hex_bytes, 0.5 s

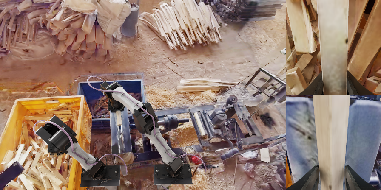R -136 934 517, 2 100 2, 98 -3 18, 30. L -505 1038 263, -43 83 -35, 83 52 21, 22. Camera 1616, 2 82 57, 100 -3 0

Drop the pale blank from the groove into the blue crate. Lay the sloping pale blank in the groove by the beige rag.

8C08316728139937D1BB87DD70154970F95B7C9D11
